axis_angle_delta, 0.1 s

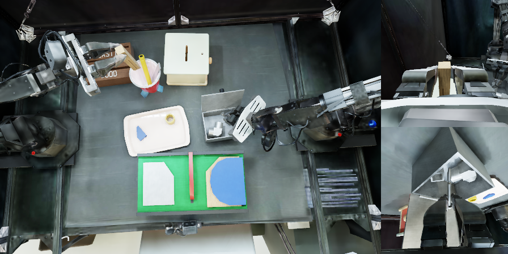R 26 -144 76, 24 48 -85, -77 62 13, 5. L 156 145 298, 36 -93 -4, -93 -35 -12, 20. Camera -168 -18 852, 21 -1 -98, -6 -100 -1

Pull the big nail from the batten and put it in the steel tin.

right position: 0.4 0.1 -2.4; rotation: -0.69 -0.56 0.45 1.0; gripper: 0.0
left position: 0.2 0.3 -4.4; rotation: 0.56 0.39 -0.73 1.1; gripper: 0.0
